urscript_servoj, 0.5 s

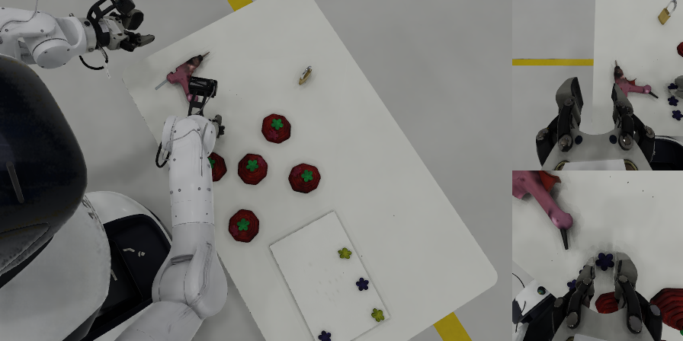R joints -36 -100 17 -57 -56 16 58, 379 182 22, 28 32 -91, 75 -66 0, 30. L joints 127 -30 -104 -117 29 15 -6, 356 434 152, 82 2 -58, 2 -100 0, 55. Camera 306 -177 1107, 10 17 -98, 86 -52 0
servoj([-0.6236, -1.7486, 0.3022, -0.9970, -0.9723, 0.2813, 1.0040]) # right
rq_move(193) # right
servoj([2.2094, -0.5278, -1.8187, -2.0368, 0.5121, 0.2556, -0.1116]) # left
rq_move(140) # left

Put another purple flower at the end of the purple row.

servoj([-0.6231, -1.7644, 0.3057, -0.9522, -0.9707, 0.2727, 0.9795]) # right
rq_move(161) # right
rq_move(139) # left
